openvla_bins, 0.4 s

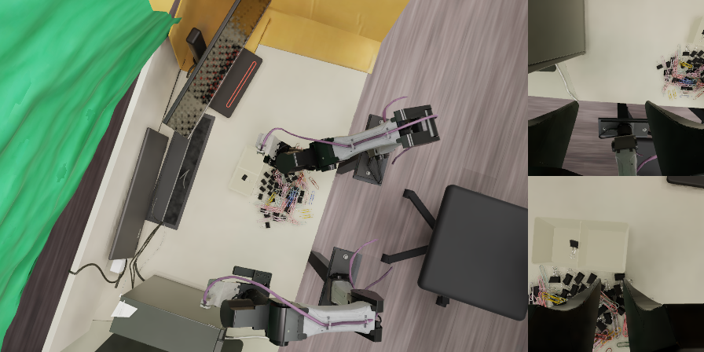R 19 -58 1373, -72 -14 68, 31 -94 14, 28. L -41 301 1134, -44 -6 89, 25 -97 6, 87. Camera 1461, 0 -6 -100

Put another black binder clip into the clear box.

133 126 150 131 137 124 80 128 128 128 128 128 128 255
